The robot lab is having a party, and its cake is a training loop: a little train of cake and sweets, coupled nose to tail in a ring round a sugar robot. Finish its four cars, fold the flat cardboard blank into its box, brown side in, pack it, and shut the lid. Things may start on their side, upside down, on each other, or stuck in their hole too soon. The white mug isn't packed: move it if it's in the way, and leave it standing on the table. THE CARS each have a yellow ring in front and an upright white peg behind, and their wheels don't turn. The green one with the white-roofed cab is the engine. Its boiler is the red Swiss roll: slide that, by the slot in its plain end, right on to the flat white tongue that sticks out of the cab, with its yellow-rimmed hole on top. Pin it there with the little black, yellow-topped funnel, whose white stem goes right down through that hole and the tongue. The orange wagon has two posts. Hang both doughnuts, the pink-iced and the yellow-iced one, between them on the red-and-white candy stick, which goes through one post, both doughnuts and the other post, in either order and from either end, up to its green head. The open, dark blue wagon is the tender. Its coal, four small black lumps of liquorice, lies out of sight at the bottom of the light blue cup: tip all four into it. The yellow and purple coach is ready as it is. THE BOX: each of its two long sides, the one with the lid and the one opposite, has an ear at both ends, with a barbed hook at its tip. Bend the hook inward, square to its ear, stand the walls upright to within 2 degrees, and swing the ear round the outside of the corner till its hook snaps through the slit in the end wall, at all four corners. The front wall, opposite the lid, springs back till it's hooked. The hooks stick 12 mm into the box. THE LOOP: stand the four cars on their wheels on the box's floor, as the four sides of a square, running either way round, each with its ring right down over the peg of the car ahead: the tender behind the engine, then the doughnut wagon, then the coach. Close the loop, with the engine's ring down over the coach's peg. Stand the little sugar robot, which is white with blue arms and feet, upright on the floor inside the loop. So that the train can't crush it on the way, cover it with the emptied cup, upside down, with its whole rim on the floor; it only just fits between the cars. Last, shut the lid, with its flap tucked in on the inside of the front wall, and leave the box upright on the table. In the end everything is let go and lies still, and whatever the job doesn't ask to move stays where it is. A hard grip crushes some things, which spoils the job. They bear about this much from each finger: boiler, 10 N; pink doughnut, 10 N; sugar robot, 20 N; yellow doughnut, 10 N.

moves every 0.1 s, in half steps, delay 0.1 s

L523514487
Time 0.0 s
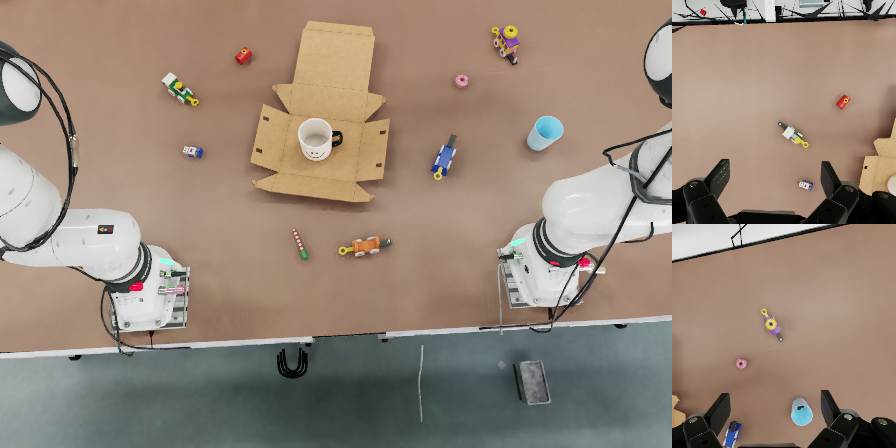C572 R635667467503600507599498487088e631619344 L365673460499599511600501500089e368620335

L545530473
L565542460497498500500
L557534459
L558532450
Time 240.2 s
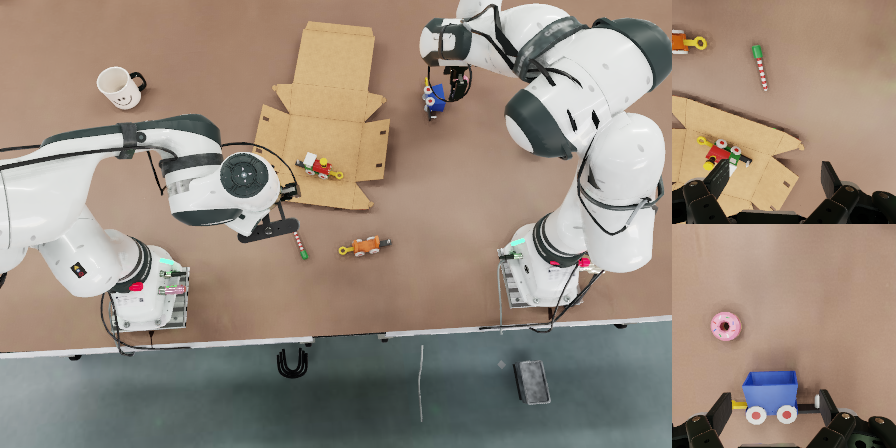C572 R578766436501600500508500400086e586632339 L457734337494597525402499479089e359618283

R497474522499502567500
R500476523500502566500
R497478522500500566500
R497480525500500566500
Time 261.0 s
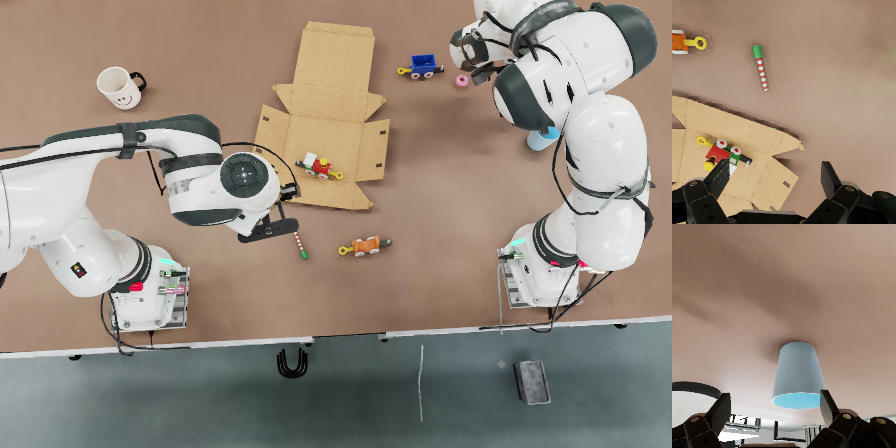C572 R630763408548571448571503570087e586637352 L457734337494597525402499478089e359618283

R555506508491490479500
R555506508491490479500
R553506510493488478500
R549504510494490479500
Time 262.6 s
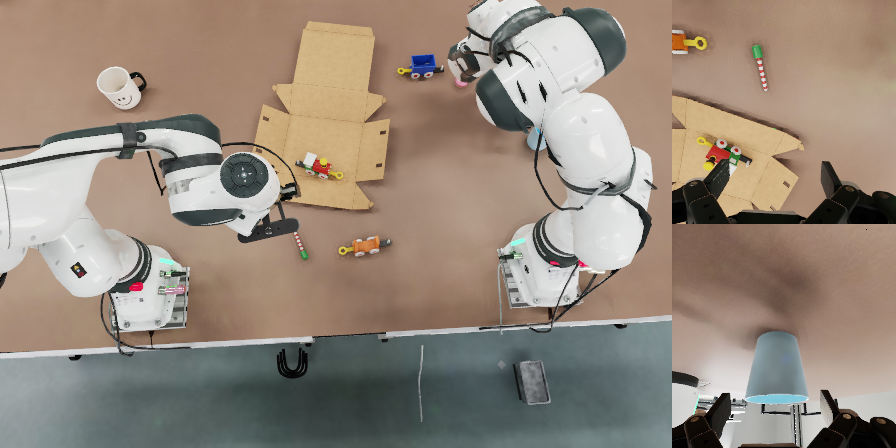C572 R639765409559560447567500574087e581644356 L457734337494597525402499478089e359618283

R496496495
R498496497
R498496497
R498496497
R498496497
R498496497
R512512486
R524524476
R534534469
R532536473
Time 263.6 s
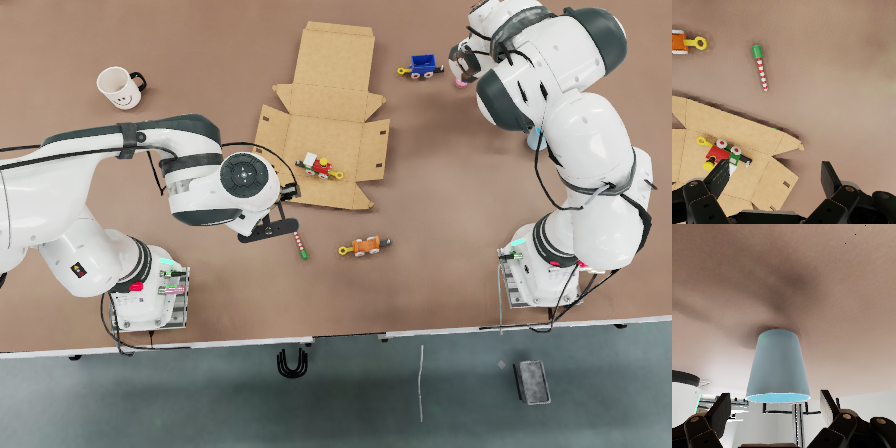C572 R640765407559560446568500574087e581644356 L457734337494597525402499478089e359618283

R529536475
R524534482
R521532484
R517532487
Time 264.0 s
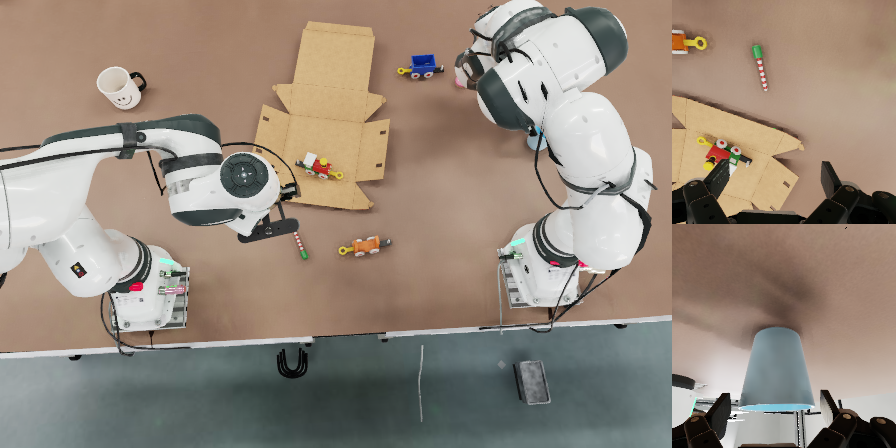C572 R644768404559560446568500573087e582644357 L457734337494597525402499478089e359618283

R516528488
R514528489
R515528491
R517530489
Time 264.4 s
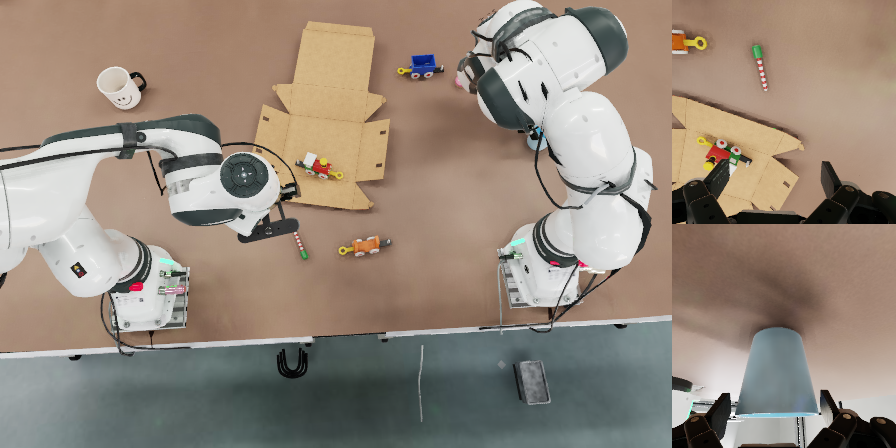C572 R646770402559560446568500573087e582644357 L457734337494597525402499478089e359618283

R514528492
R512524496
R509522498
R507520499
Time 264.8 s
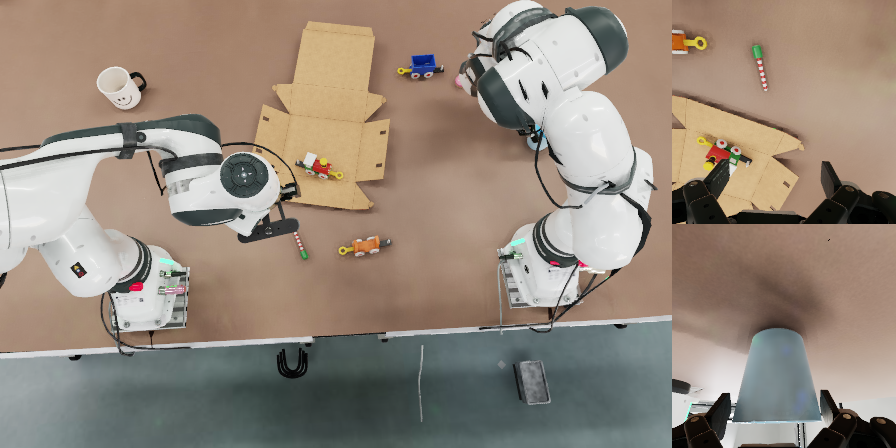C572 R647771401558560446568500573087e582644357 L457734337494597525402499478089e359618283

R507518499
R507518499
R507516499
R506512498
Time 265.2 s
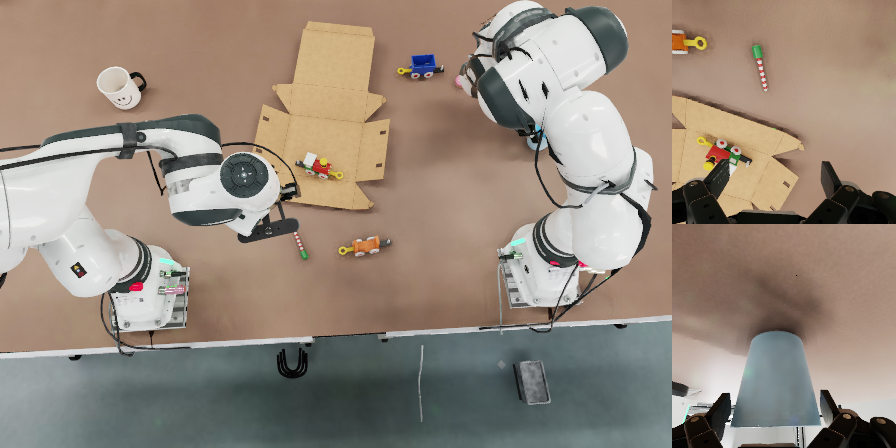C572 R647772401559561447568500574087e582644357 L457734337494597525402499478089e359618283

R504508499
R503504500
hold
hold
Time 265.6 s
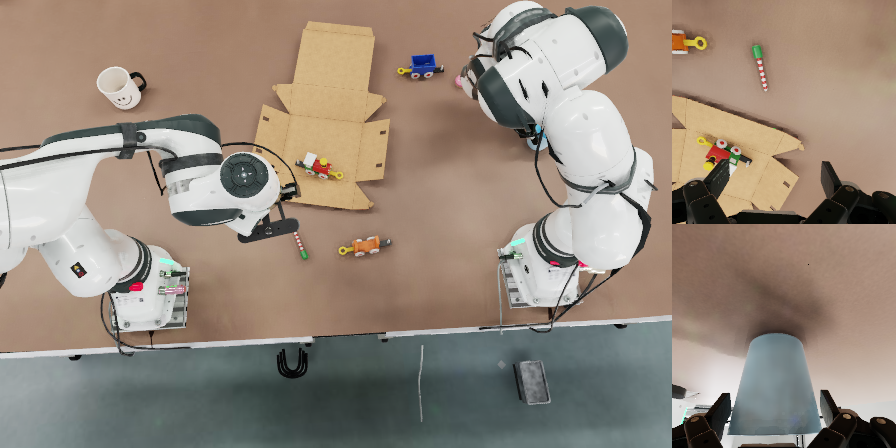C572 R648773401558561447567500574087e582644358 L457734337494597525402499478089e359618283

hold
hold
R497502502
R495500504
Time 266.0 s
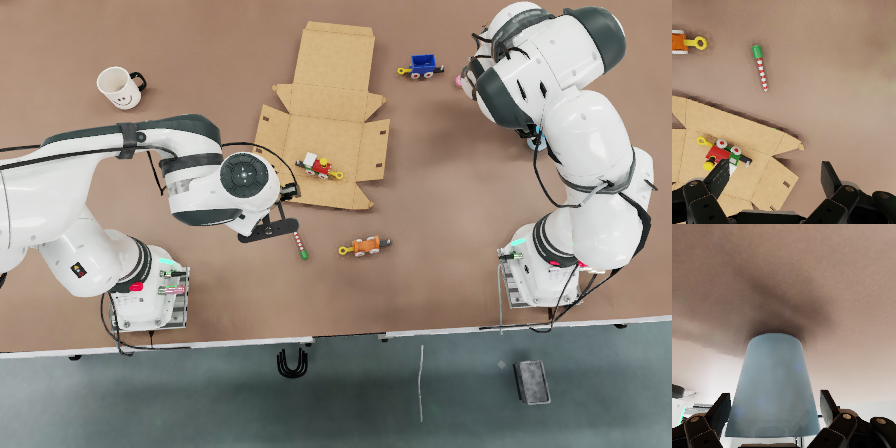C572 R648773400559561447567500574087e582645358 L457734337494597525402499478089e359618283

R495500504
R496498505
R498498504
hold
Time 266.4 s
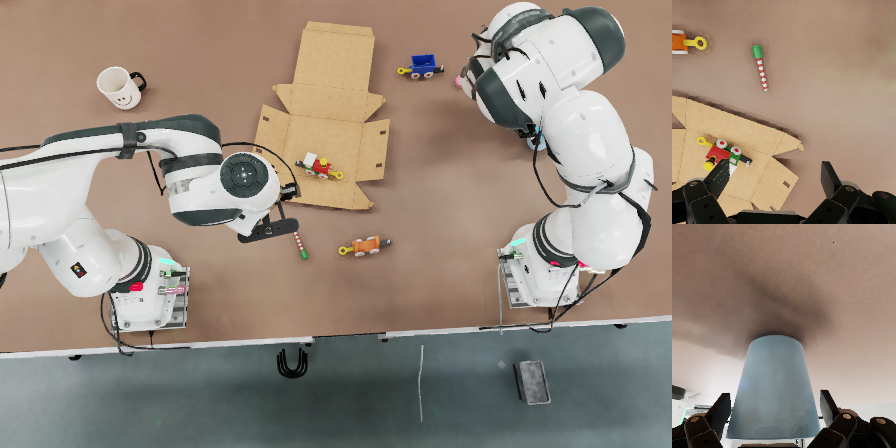C572 R648774401558561447567500574087e582645358 L457734337494597525402499478089e359618283

hold
hold
R500498497500500500460
R500498497500500500460
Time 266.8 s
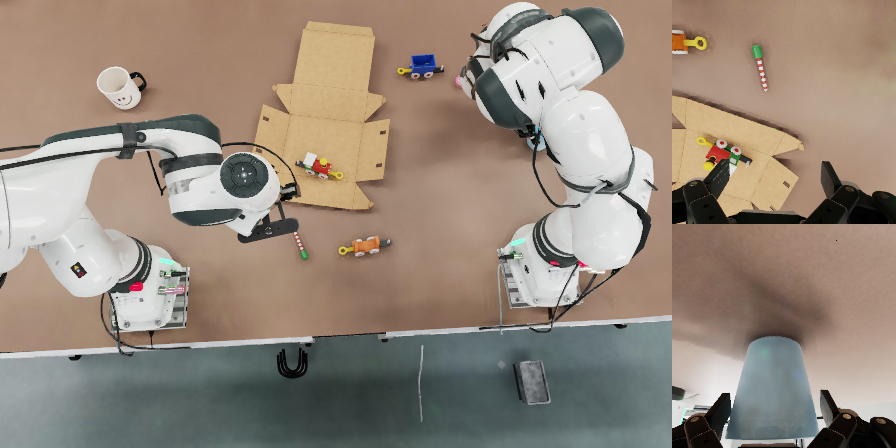C572 R648774401559561447567500574087e581645358 L457734337494597525402499478089e359618283

R500498497500500500460
R500498497500500500460
R500498497500500500460
R500498497500500500460
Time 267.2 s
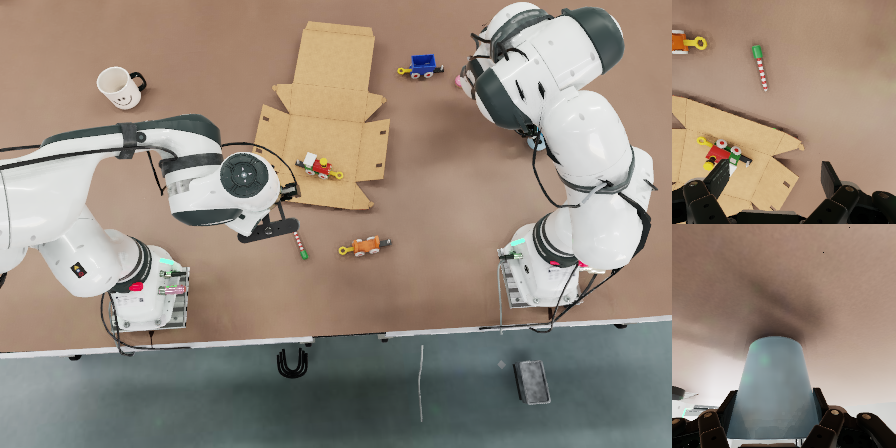C572 R648774401559561447567500574074e581645358 L457734337494597525402499478089e359618283

hold
hold
hold
hold
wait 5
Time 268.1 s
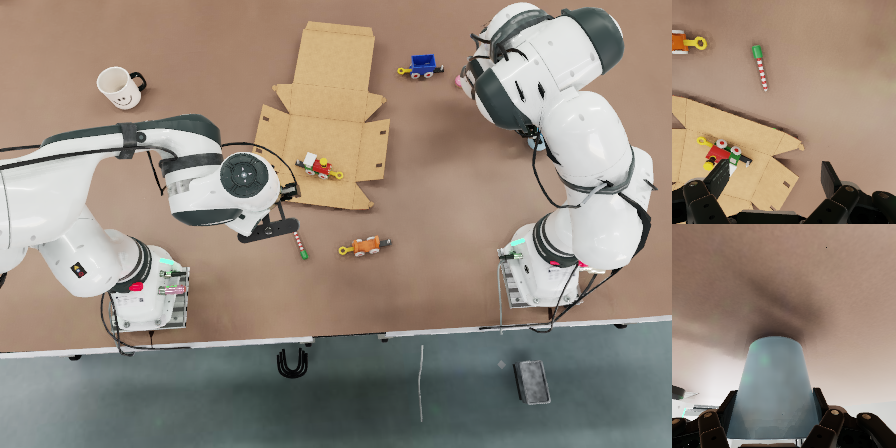C572 R648773401559561447567500574074e581645358 L457734337494597525402499478089e359618283

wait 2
R498462501
R498424501
R466404519503494510490
R431400538507486522490
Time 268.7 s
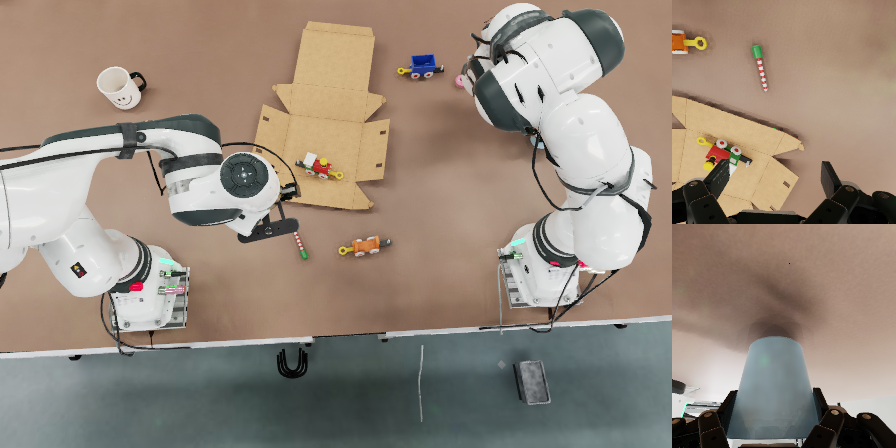C572 R649769401559561447568499574074e581643355 L457734337494597525402499478089e359618283

R411420549509482531490
R406438552510480533490e601408460
R414452552510480533490e599424474
R420460554509482531490
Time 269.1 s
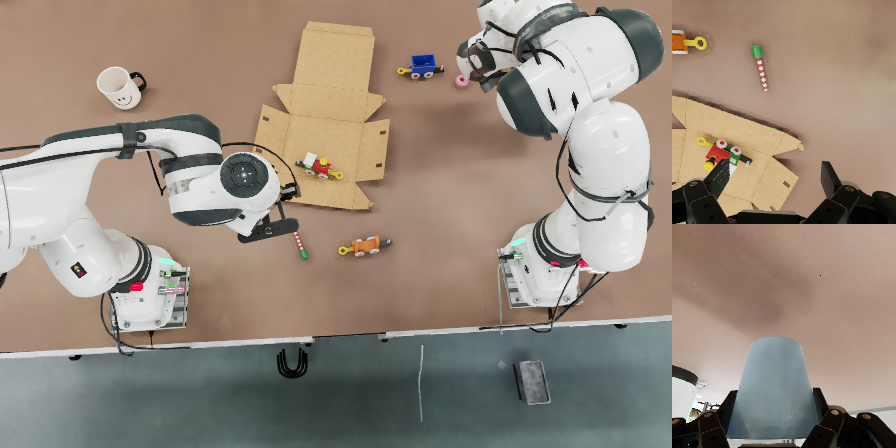C572 R636760408554570454561504579074e587634348 L457734337494597525402499478089e359618283

R420466560510480533490
R421470564512480529490
R417474567513480530490
R414478569513480530490
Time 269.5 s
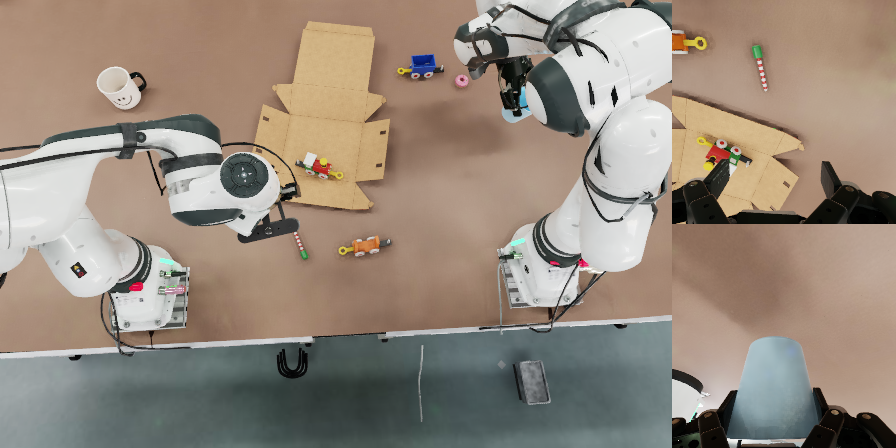C572 R625756414546579461553510584074e595628346 L457734337494597525402499478089e359618283

R413480567513482530490
R407482567513484533490
R407482570514484535490
R409482568514484535490
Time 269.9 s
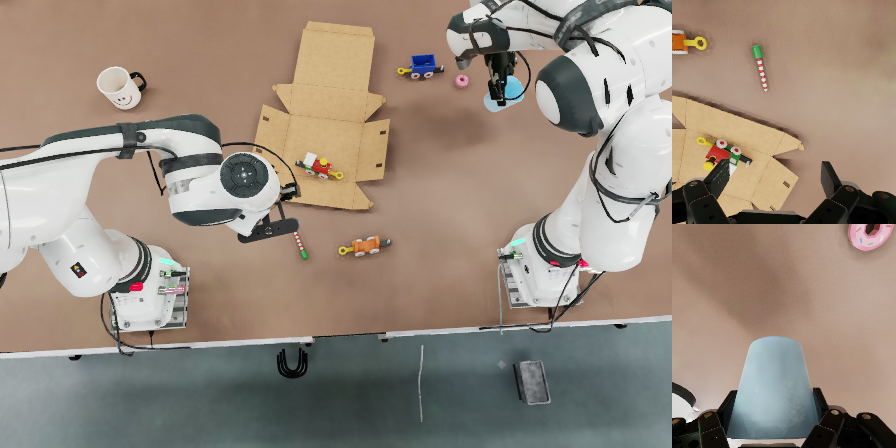C572 R613755422539587469543512590074e597627345 L457734337494597525402499478089e359618283

R410482570514486535490
R407482570513486536490
R410480570513486536490e532492518
R408480571513484536490e529496521
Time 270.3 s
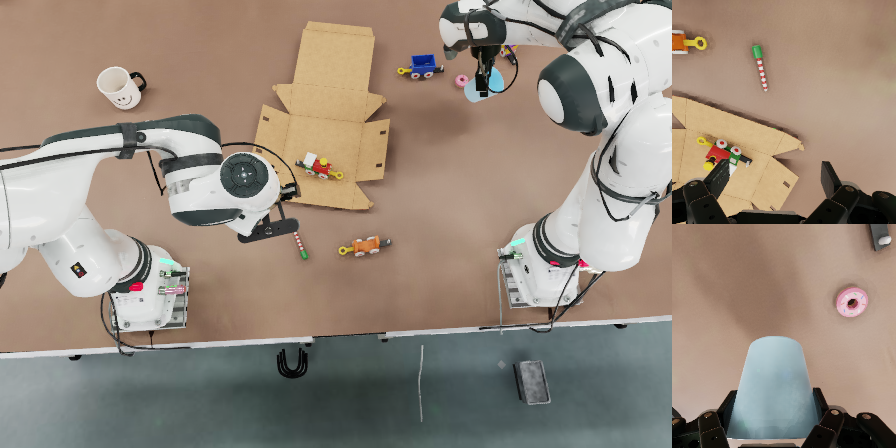C572 R600755430528593477533513594074e598627345 L457734337494597525402499478089e359618283

R408480571513484536490
R410480570514486535490
R410480570513486533490
R410482573513486533490
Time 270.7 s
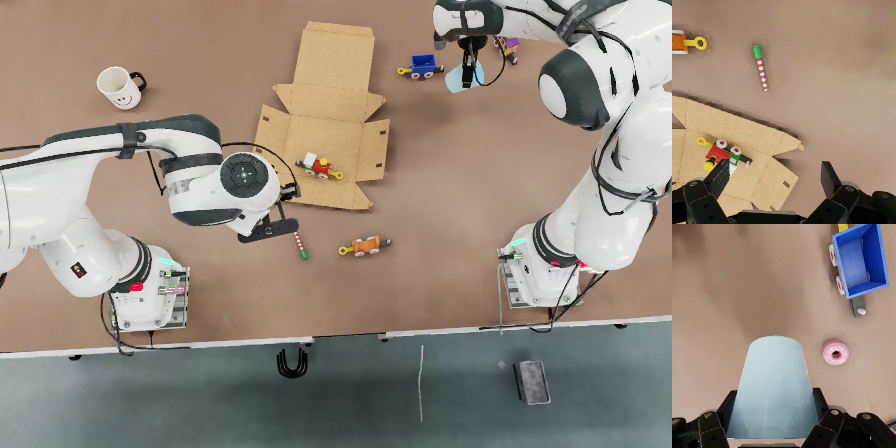C572 R589755436516597482524514596074e599627348 L457734337494597525402499478089e359618283

R411486574513484533490
R413490577513484530490
R414498582515484529490
R416502581514486527490
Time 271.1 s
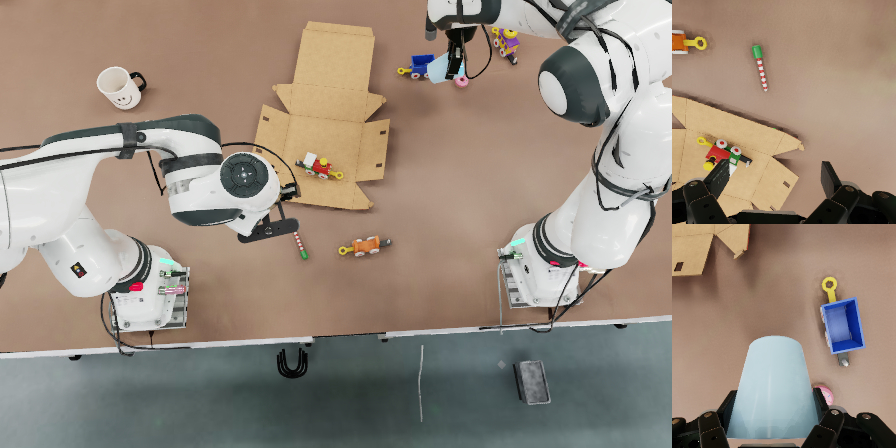C572 R574754444499599488512512599074e599628350 L457734337494597525402499478089e359618283

R414508582514486527490
R415510583514486527490
R419508581512486526490
R438504571510490520490
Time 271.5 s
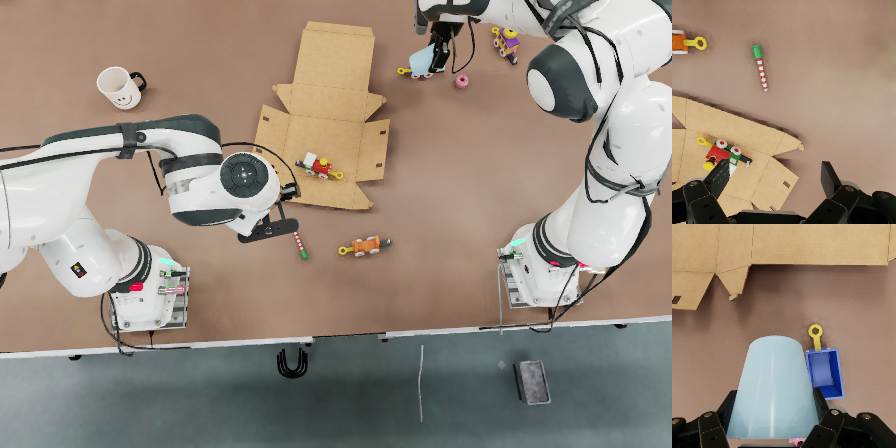C572 R562756451485599493502508600074e596632354 L457734337494597525402499478089e359618283

R448506563509492515490
R453508557509494515490
R455508553508494514490e504524538
R460508549507496512490e505522536
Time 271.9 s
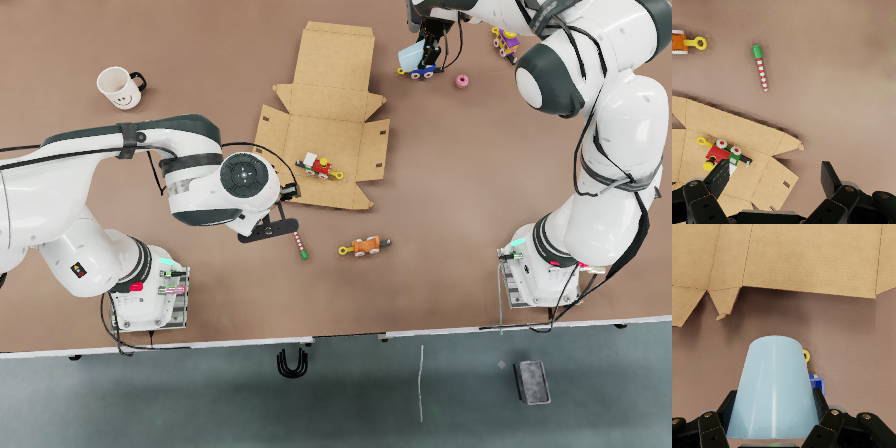C572 R556758456479598494497505600074e594635358 L457734337494597525402499478089e359618283

R466504547507498512490
R472498545507498512490
R473496544506498511490
R473494541506498511490
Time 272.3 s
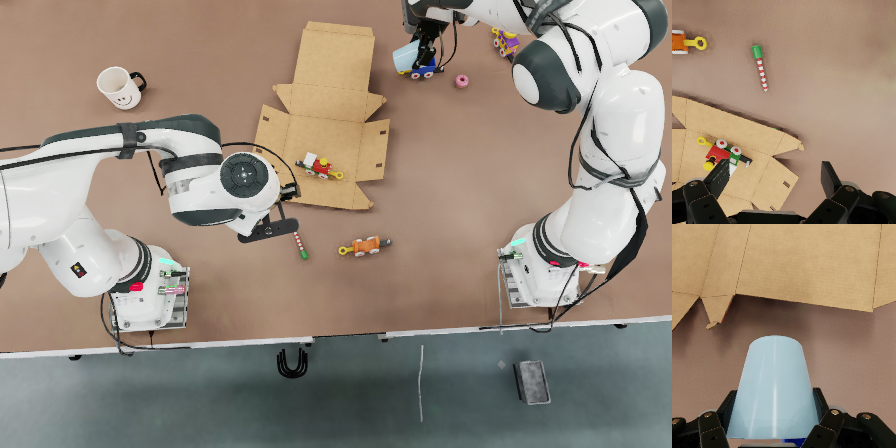C572 R552761459474597495493503600074e594637361 L457734337494597525402499478089e359618283

R471496540506500511490
R472496539505500509490
R477494536506500508490
R481490535505502506490
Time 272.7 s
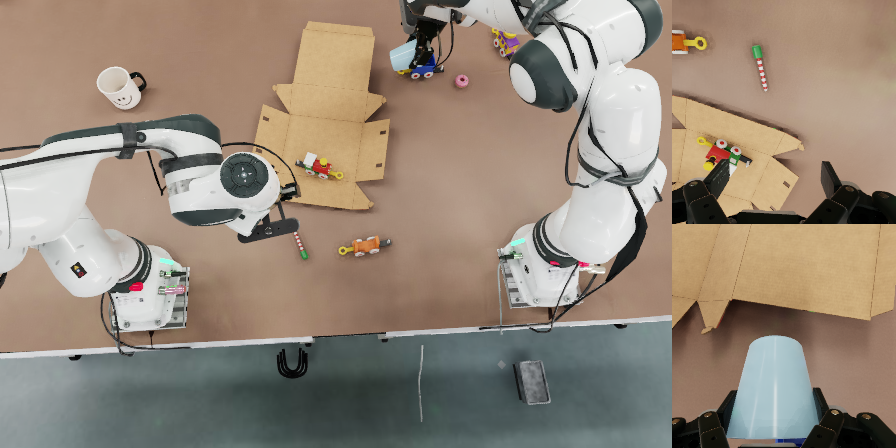C572 R549762460472596495492503600074e594639363 L457734337494597525402499478089e359618283

R485488532505502506490
R486486531505502506490
R488484530505502506490
R488486530504502505490
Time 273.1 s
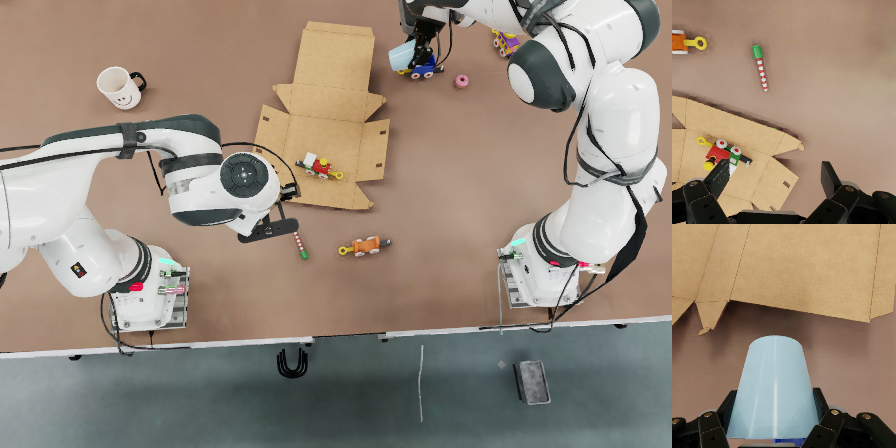C572 R549763460472596495491502600074e593639363 L457734337494597525402499478089e359618283

R490488526
R493492518
R496498508
hold
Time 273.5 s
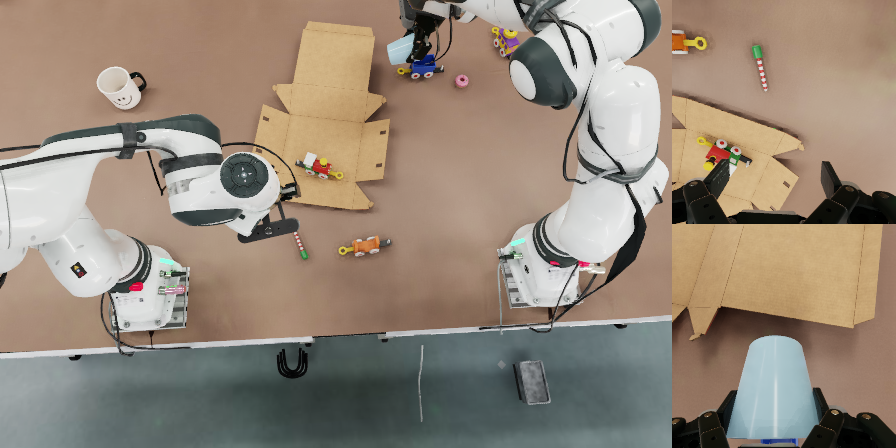C572 R548761464469595498492500600074e594640365 L457734337494597525402499478089e359618283

R499502496
R499500496
hold
hold
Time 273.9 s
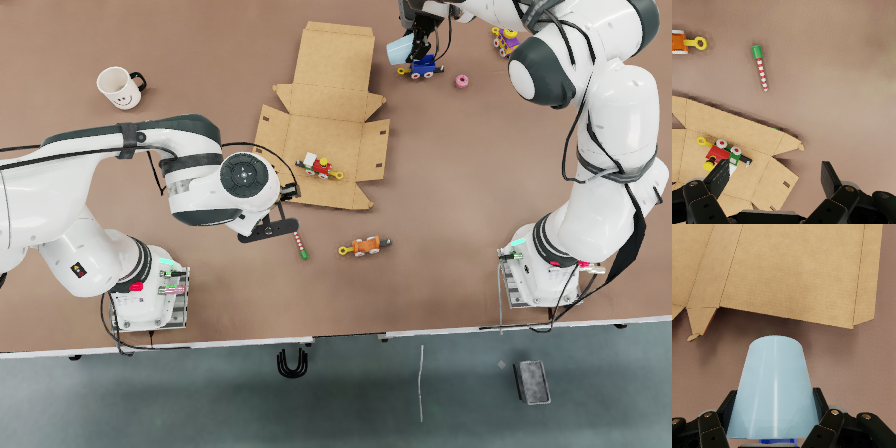C572 R547761464469595497492500600074e594640365 L457734337494597525402499478089e359618283

hold
R502498496
R502498496
R502498496
R502498496
R503504498499502516490
R505510496496500531490
R510514497497498545490
R520518497496498551490
R523510497498498552490
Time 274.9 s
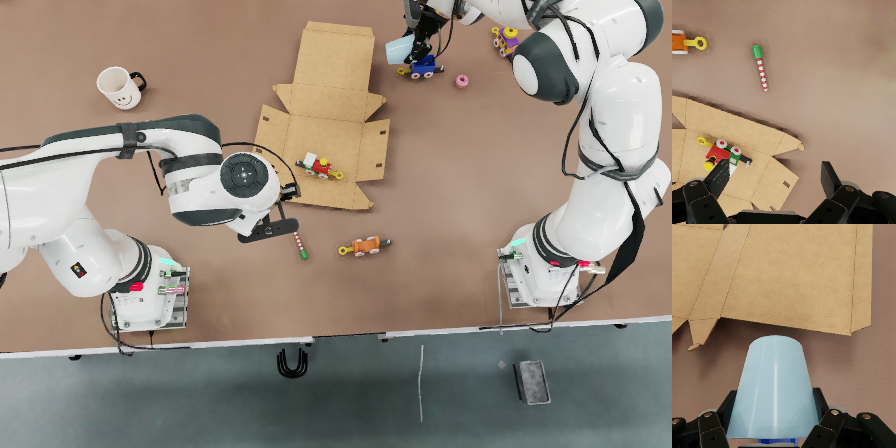C572 R546762464459591497493501600074e596640367 L457734337494597525402499478089e359618283

R518502497498498552490
R512496496498496547490
R506494495501496540490
R504494495501498537490
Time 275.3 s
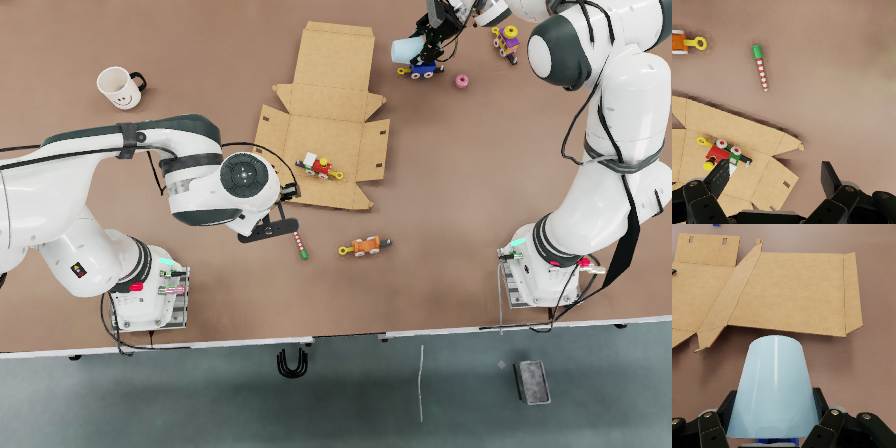C572 R550763465435576494493502600074e605641373 L457734337494597525402499478089e359618283

R501494494501498534490
R502496496501498534490
R505496496501498534490
R507496499501498534490
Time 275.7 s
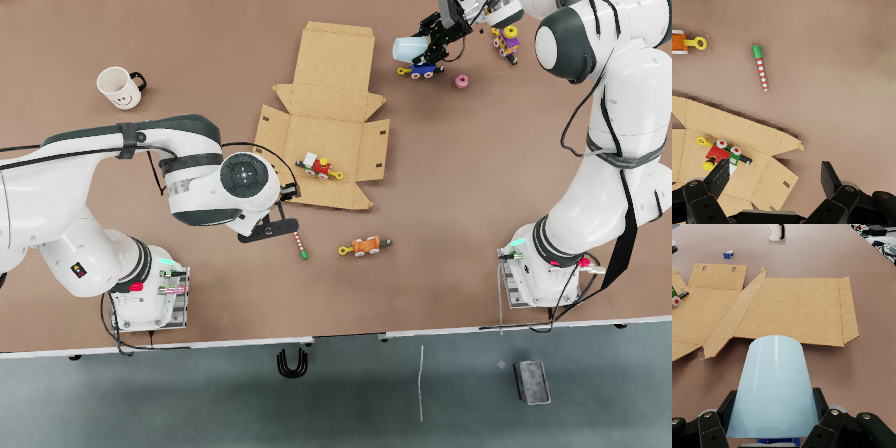C572 R550761464423563493493502600074e609643377 L457734337494597525402499478089e359618283

R508496501503500536490
R508494504503500536490
R506496505503500536490
R508496507503500536490
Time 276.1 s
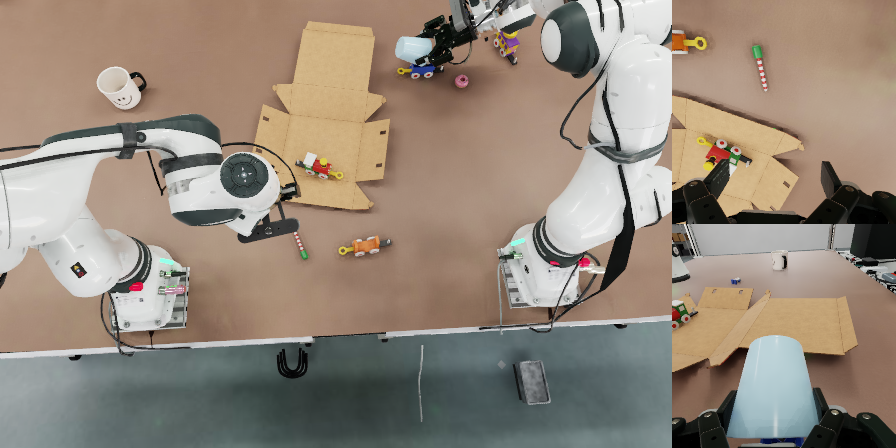C572 R552760463413550492492502600074e613646381 L457734337494597525402499478089e359618283

R506496508503500536490
R506498511503500536490
R506498511503500536490
R506498511503502536490
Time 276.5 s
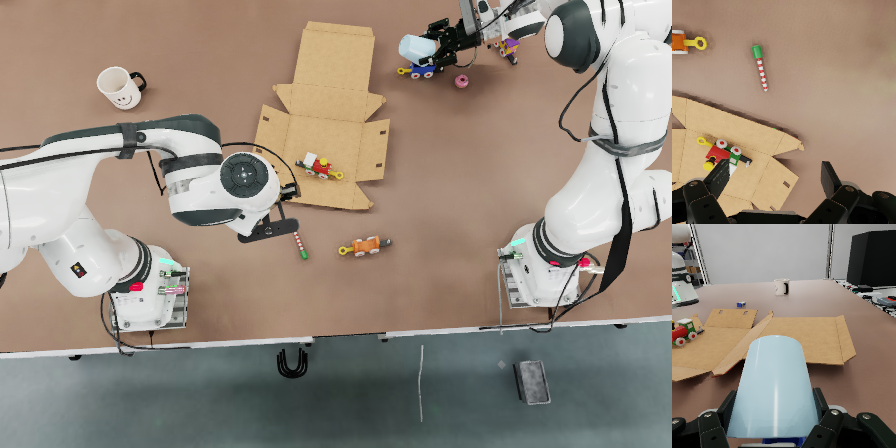C572 R554759463407534491491502600074e618650385 L457734337494597525402499478089e359618283

R506500511501502537490e546552540
R507500509501502537490e548554539
R509498511501502537490
R507498512504502528490
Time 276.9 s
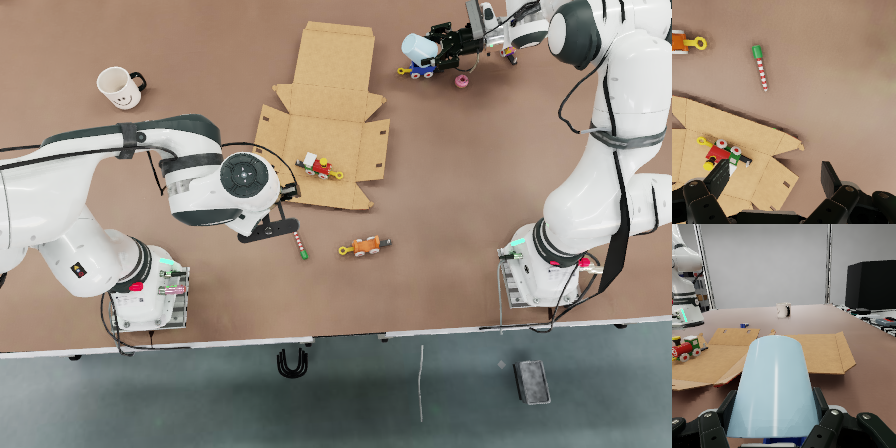C572 R555759463403521491491502600074e622656389 L457734337494597525402499478089e359618283

R503498513503502518490
R496496511505502509490
R492492509505502506490
R491492507505502506490
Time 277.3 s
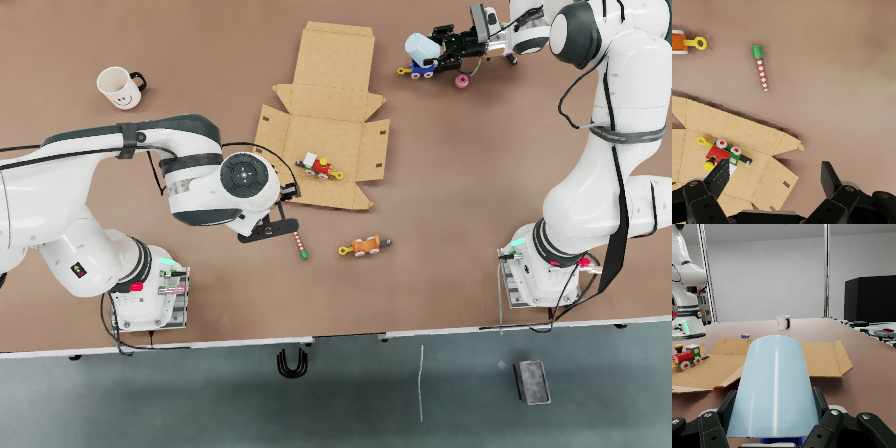C572 R557760464401511491491502600074e626661393 L457734337494597525402499478089e359618283

R494494505504504505490
R497498502504502505490
hold
R503502500
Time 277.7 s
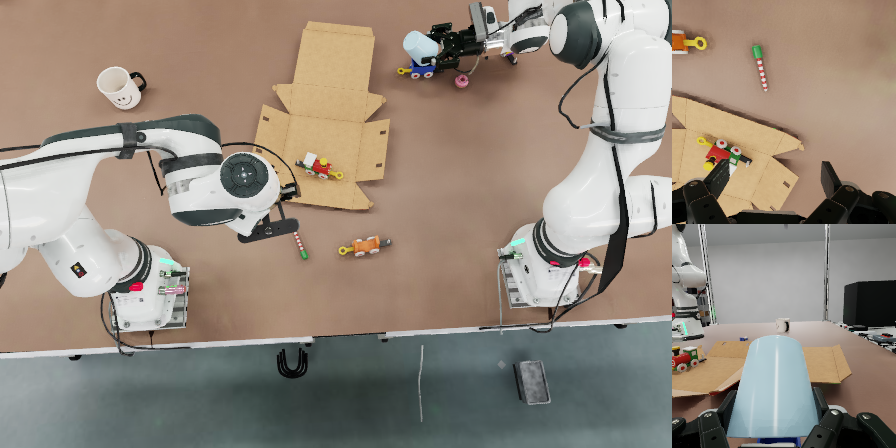C572 R555759465401510491491500600074e626661393 L457734337494597525402499478089e359618283

R503502500
hold
hold
hold
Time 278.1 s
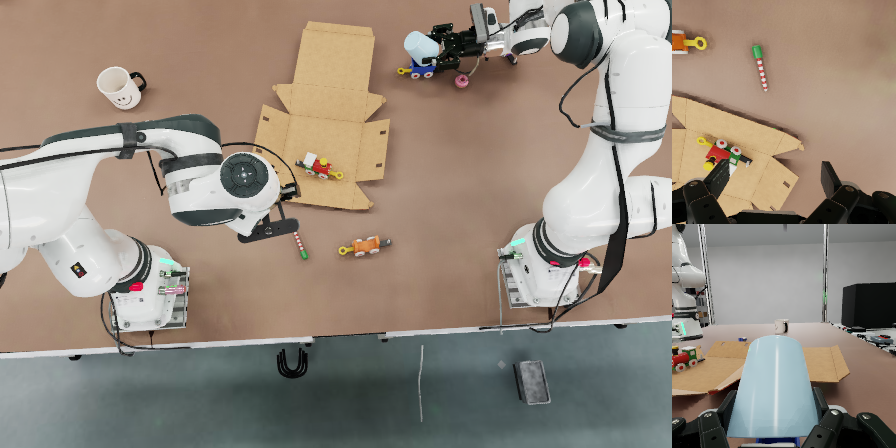C572 R556759465401509492492500600074e626661393 L457734337494597525402499478089e359618283

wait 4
R494492499501500484490
R489486499503500468490
R485476497503500452490
R483466488502500440490
R504456454501498439490
R530452424500498442490
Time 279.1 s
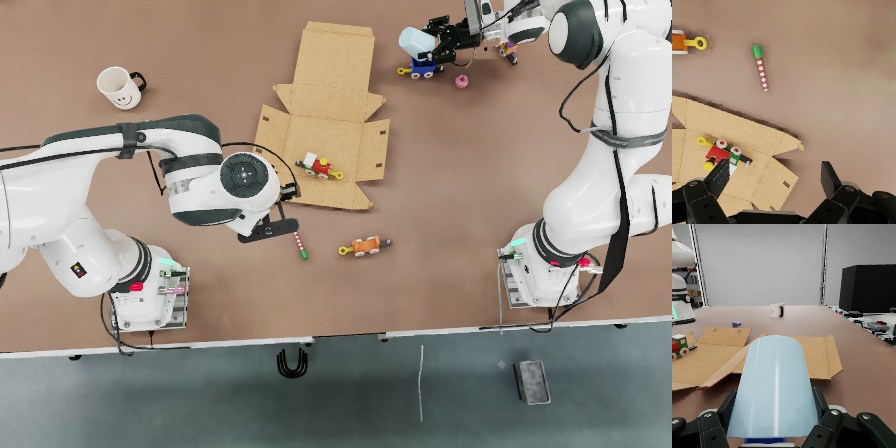C572 R553758468403521494493498600074e623656390 L457734337494597525402499478089e359618283

R546460416500500454490
R565480404498500458490
R573500398498502461490
R577514394498500458490
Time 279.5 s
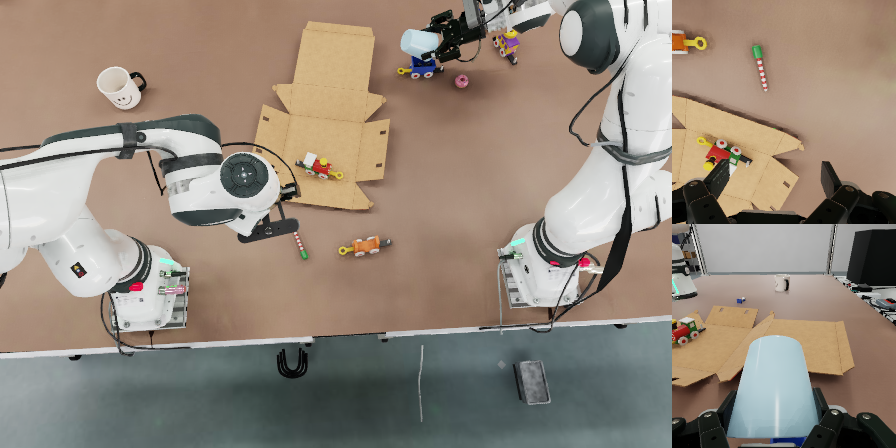C572 R554751461410542493492498600074e618641378 L457734337494597525402499478089e359618283

R558512415497500467490
R555512414499500466490
R557516413499500466490
R563522405501500462490
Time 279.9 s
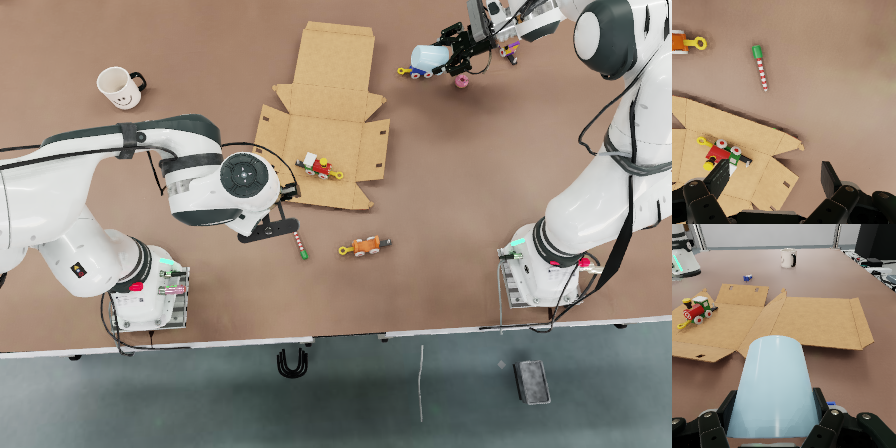C572 R562755450417555494492499600074e619633369 L457734337494597525402499478089e359618283

R551512422500500470490
R553512421501500469490
R557516420500500467490
R564526413499500463490
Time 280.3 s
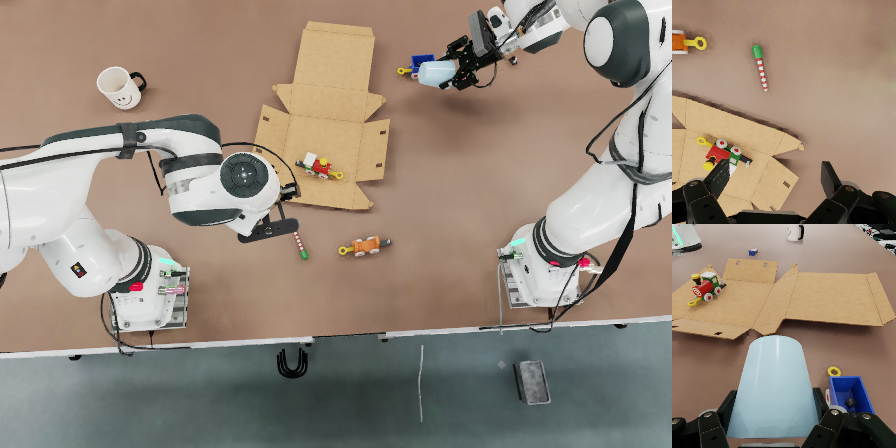C572 R568759440425565495492499600074e619628362 L457734337494597525402499478089e359618283

R552516427500500470490
R550518428501500472490
R553524428502500470490
R556528429502498470490
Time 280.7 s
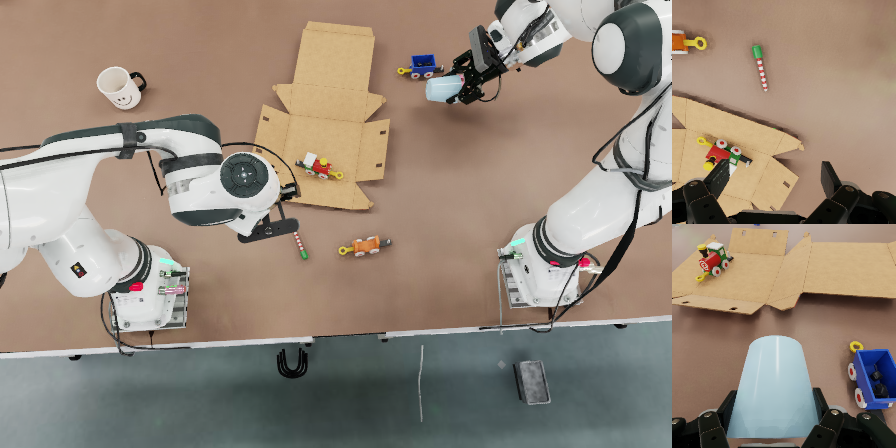C572 R574765431433574495493500600074e619625357 L457734337494597525402499478089e359618283

R548522435502498473490
R541520445501498479490
R535516457502498480490
R531516465502498483490
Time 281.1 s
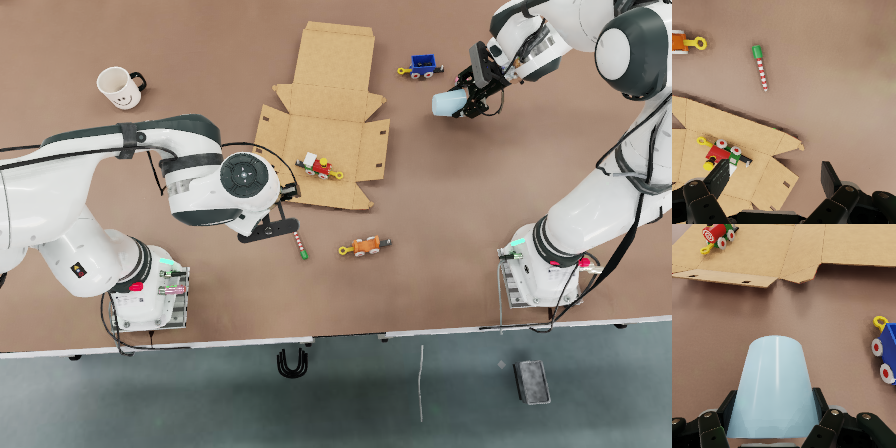C572 R579770425440580495493501600074e619624355 L457734337494597525402499478089e359618283

R528512471503498485490
R523510474503498488490
R520508477503498488490
R518508481504496489490
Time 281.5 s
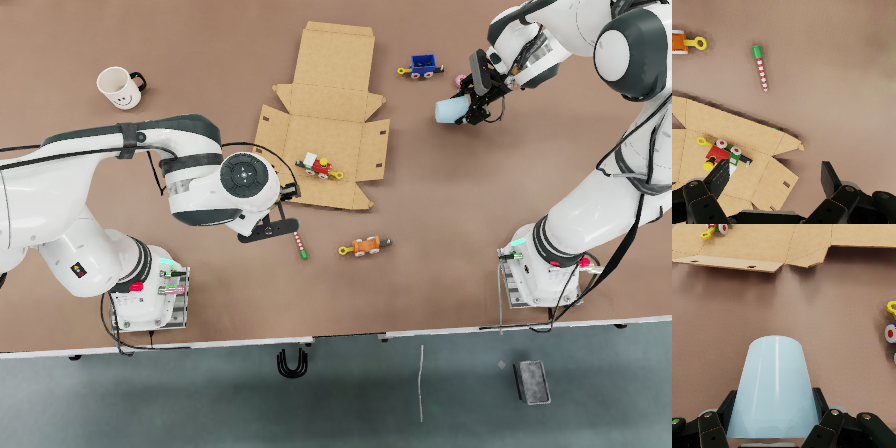C572 R581774421444583495493502600074e619624355 L457734337494597525402499479089e359618283

R517510482504496489490
R517512482504496489490
R516510485505498491490
R513506487504498492490
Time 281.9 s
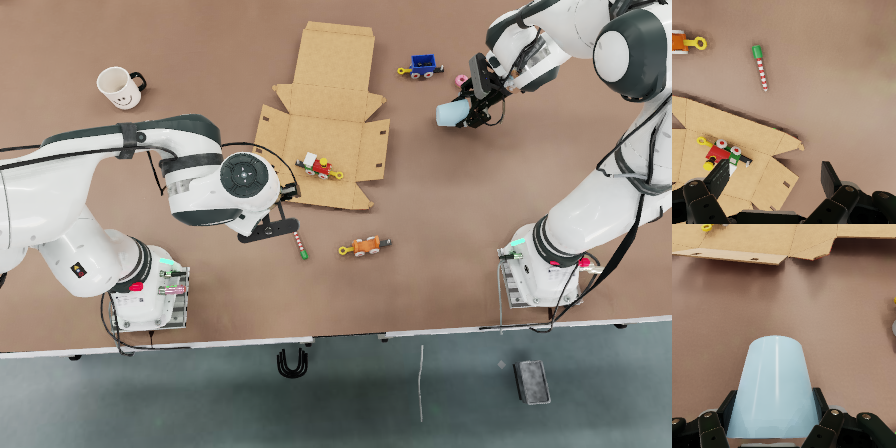C572 R583776419446584494493502600074e618624355 L457734337494597525402499479089e359618283

R511504491505498494490
R511500494505498494490
R509500495505498494490
R509500495505498494490
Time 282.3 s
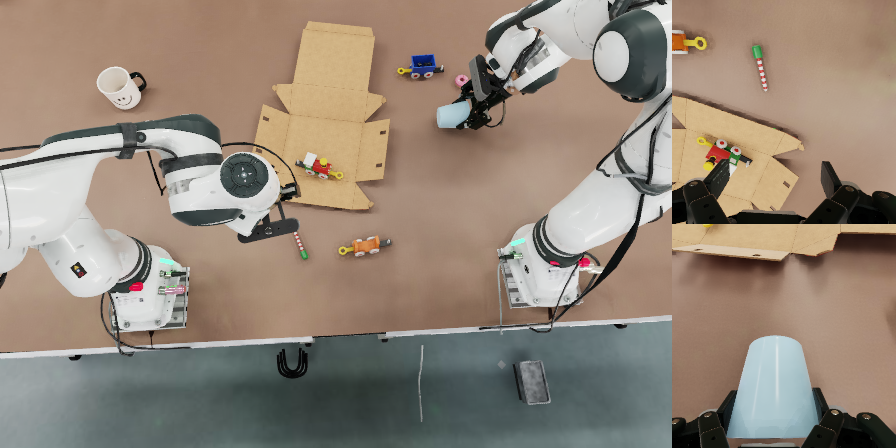C572 R583776418447585494493502600074e618624355 L457734337494597525402499479089e359618283

R506498495504498495490
R504496495
R502494496
R503492498
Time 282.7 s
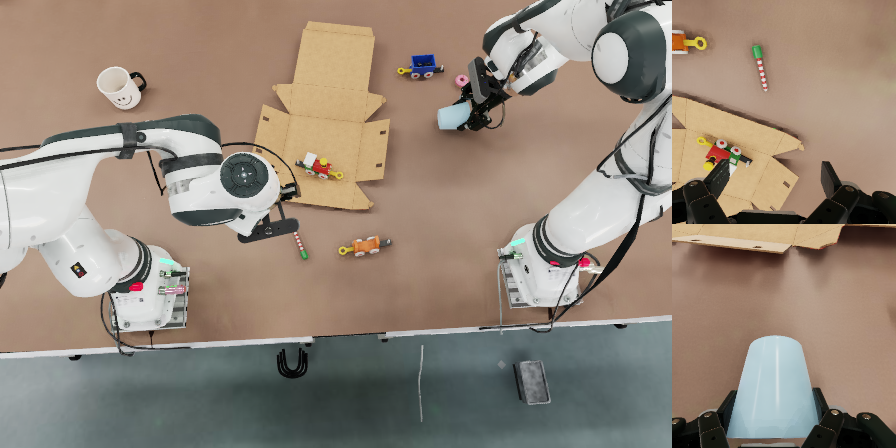C572 R584777418449586495492501600074e618624354 L457734337494597525402499479089e359618283

R502490499
R502490499
R503494500
R503496500
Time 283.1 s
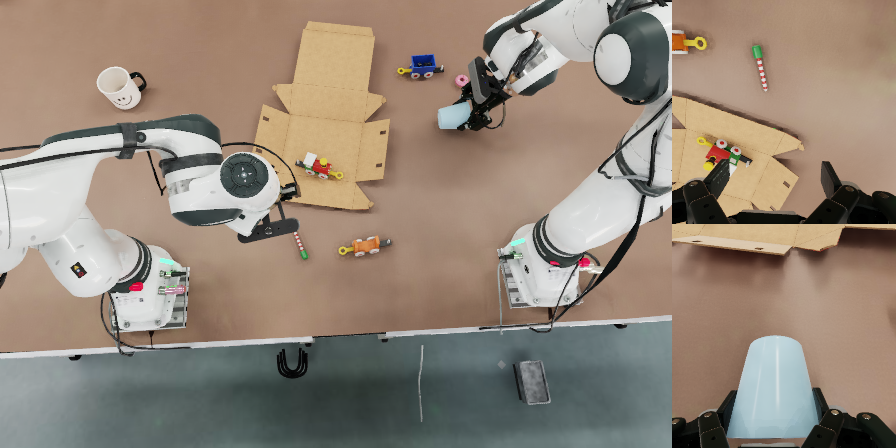C572 R584776418449586496492500600074e618624354 L457734337494597525402499479089e359618283

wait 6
R499508498498498501490
R497514500
R497520500
R497526500
R497528500
